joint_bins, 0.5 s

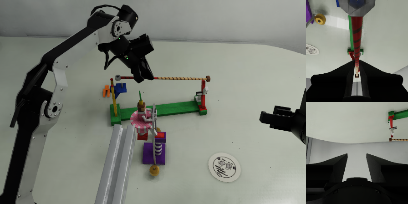R joints -8 42 45 -38 0 0, 260 -327 267, 81 -12 -58, 15 99 0, 40. L joints -22 133 128 -64 27 48, 460 17 179, 14 -55 -83, 97 25 -1, 8. Camera -122 -37 708, 66 5 -75, 8 -100 0

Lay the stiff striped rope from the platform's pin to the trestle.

128 128 128 128 128 128 118 125 128 121 135 128 128 0
